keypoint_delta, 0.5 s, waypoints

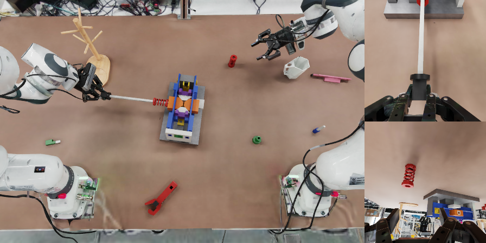R 356 888 688, -83 53 -18, 27 9 -96, 71. L -383 938 475, 51 86 -7, -13 0 -99, 24. Camera 1039, 0 94 34, 100 0 0

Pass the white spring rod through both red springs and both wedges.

R478536544499501501494483490 L500500500503500524497500477
